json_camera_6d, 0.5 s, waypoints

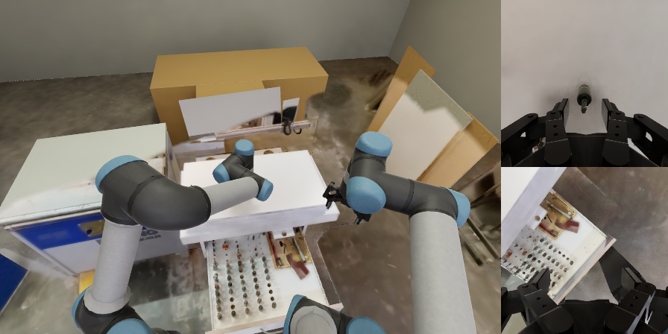R 292 149 788, 0 71 71, 77 45 -44, 85. L -26 122 1161, -1 69 72, 98 -13 13, 40. Camera 987, 0 -69 -73
{"right": {"position": [0.292, 0.149, 0.788], "rotation": [0.633, -0.546, 0.549, 0.774, 0.450, -0.445], "gripper": 0.085}, "left": {"position": [-0.026, 0.122, 1.161], "rotation": [-0.185, -0.712, 0.677, 0.983, -0.128, 0.133], "gripper": 0.040}}

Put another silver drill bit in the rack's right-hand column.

{"right": {"position": [0.292, 0.149, 0.788], "rotation": [0.633, -0.546, 0.549, 0.774, 0.450, -0.445], "gripper": 0.085}, "left": {"position": [-0.029, 0.125, 1.178], "rotation": [-0.184, -0.714, 0.676, 0.983, -0.128, 0.133], "gripper": 0.000}}
